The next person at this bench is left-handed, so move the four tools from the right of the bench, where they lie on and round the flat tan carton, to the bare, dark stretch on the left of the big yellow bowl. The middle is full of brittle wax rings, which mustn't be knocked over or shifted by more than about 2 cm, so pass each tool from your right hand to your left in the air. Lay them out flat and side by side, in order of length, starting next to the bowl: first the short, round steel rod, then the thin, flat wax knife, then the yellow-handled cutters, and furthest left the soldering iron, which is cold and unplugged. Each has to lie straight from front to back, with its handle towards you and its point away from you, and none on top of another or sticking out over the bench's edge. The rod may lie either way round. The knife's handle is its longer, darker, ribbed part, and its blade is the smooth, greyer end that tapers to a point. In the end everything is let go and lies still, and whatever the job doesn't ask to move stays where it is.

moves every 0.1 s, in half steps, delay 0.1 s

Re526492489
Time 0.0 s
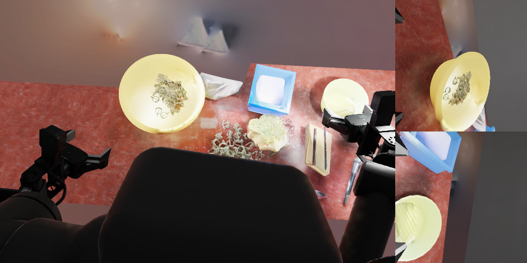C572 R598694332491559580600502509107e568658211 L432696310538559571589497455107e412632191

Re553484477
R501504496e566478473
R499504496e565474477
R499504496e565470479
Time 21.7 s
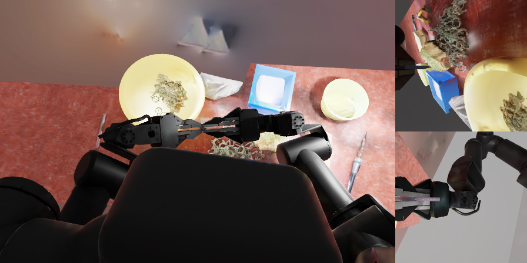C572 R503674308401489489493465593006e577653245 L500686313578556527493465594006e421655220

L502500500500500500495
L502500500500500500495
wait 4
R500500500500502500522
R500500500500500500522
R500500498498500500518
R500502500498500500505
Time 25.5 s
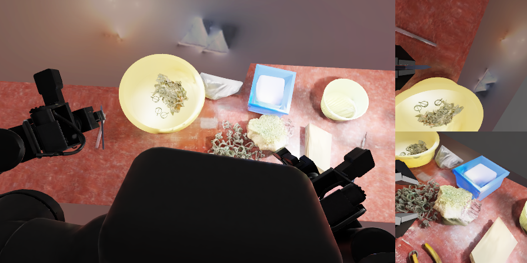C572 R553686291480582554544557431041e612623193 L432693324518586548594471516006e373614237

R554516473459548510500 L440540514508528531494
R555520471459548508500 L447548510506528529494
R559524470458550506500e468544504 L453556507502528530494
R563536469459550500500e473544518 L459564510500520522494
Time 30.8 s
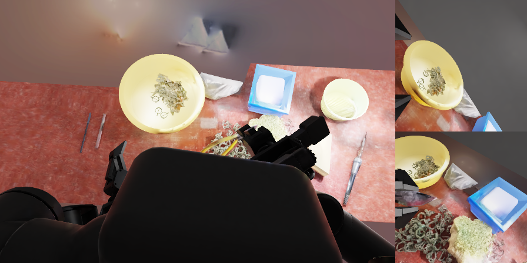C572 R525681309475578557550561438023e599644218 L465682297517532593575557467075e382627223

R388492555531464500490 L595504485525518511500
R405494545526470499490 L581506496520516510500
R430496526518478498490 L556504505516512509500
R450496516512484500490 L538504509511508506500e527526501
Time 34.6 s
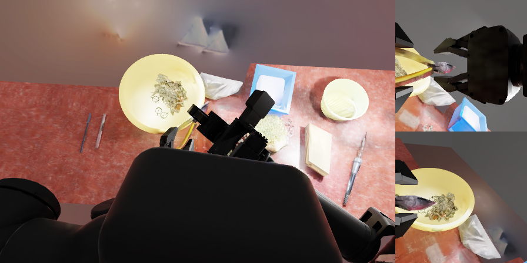C572 R499679320457564564563572471042e589651230 L490684309528514595563572470054e400647227

R518490486498500500500 L480498494
R535480471496500501500 L459496490498498498490
R571478456476502505500 L427498490482486493490
R596480449459504508500 L403496493471476487490
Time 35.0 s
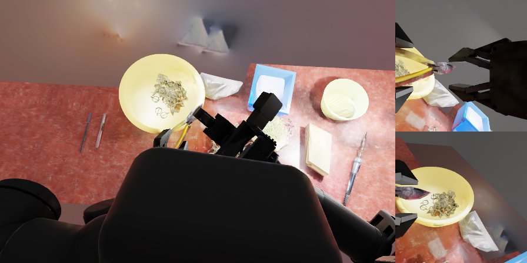C572 R504678316456566560563571468042e595647228 L484684307526517595564570470054e396643226

R622482458458504504500 L387496498467474486490
R628492458460504502500 L383498505466474484490
R635502463462506495500 L382498511470476483490e451422469
R636508465466504492500 L381500515472478483490e455418470
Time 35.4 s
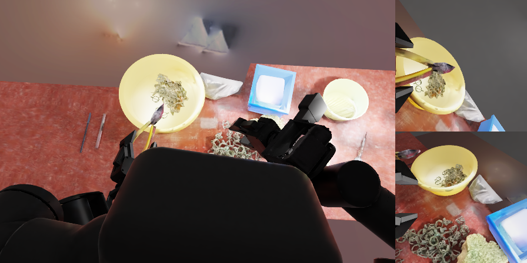C572 R527676305454580538559559445042e612632223 L462685306513538591577554467054e385630221

R636516467469502488500 L379508518474482481490
R639522471473500485500e543410479 L380508522478484480490
R637526471478498482500e531422484 L376516522480484481490
R637530471479496478500 L378520522482486481490
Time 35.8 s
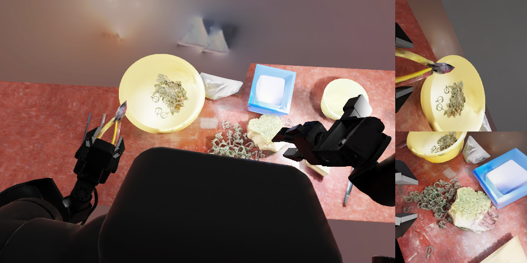C572 R553679298460590519563541434042e623613219 L439688309510554584588534468054e378615216

R635536469483490475500 L378528524488486480490
R633538474487488474500 L379532526492486479490e512490467
R634542478490484471500 L383544525493486477490e517514474
R630546477492478471500 L390548530499484476490
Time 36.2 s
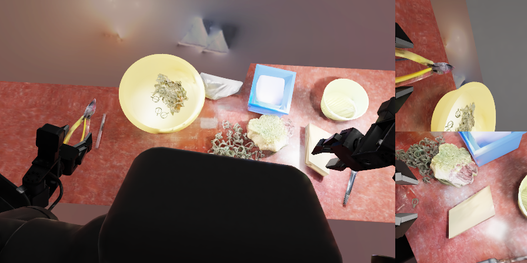C572 R583688291479598504576520438042e626603218 L414696314514561578596513473054e378610211

R626554477494472471500 L402562531502486477490
R621562482498468470500 L414576527504488481490
R593566488500476480500 L439580522502492489490
R572564492500484488500 L461578518
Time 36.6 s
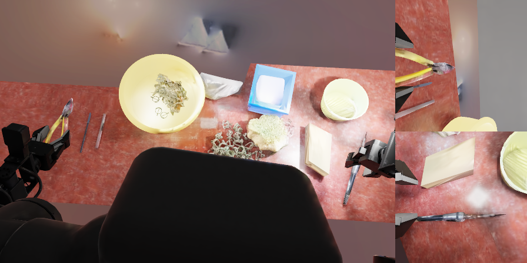C572 R605698288497600500589503454042e626605219 L399708318516558580598501480054e381618212

R542556496499492496500 L483556516
R520546500 L492542510
R507530503 L499524506
R502516502 L501514504
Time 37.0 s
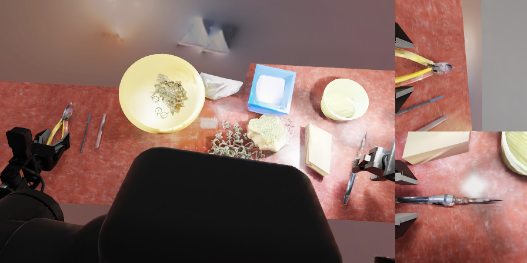C572 R614709287500600500591500458042e624611221 L395719320515558580598500481054e385627216

R500506502 L503504504
hold
hold
hold
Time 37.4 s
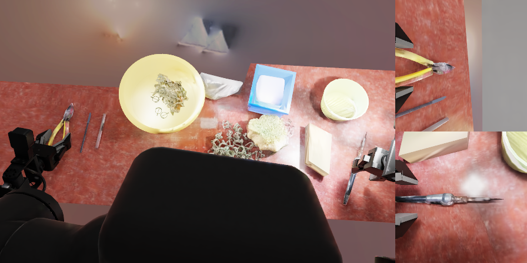C572 R614710287500600500591500458042e623612221 L395721320515558580598500481054e386628216

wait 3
R510518520 L500500500500500500514
R522536540 L498500500500500500514
R518552541 L498500500500500500513
R514562530 L498500498
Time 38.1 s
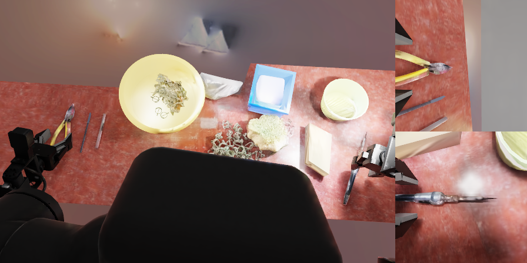C572 R617715291500600500591500459042e621618225 L395720321515558580598500481065e386628216

R504552511 L498480492
R499536504 L497462486
R500518502 L496440478
R500508502 L497426472
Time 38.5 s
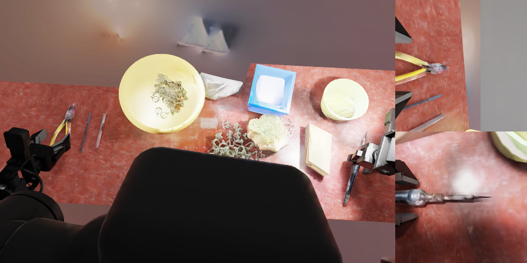C572 R618725294500600500591500459042e617624230 L395714318515557581598500482067e383622213

R502502502500502500460 L497434474
R500500502500500500460 L498448478
R500500500500500500471 L497474486
R500500500500500500477 L499490494
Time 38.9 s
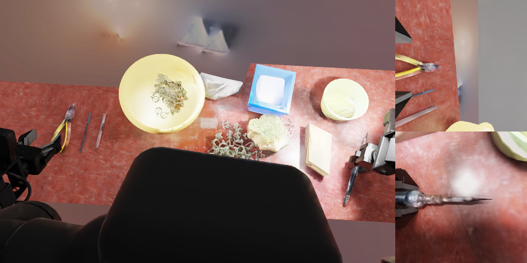C572 R618725294500600500591500458024e617624231 L394704315515557580598500481067e381613209

R500500500500500500477 L500500498
R500500500500500500477
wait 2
R498476498 L503484495503502504492
R495452497 L508468490507504507492
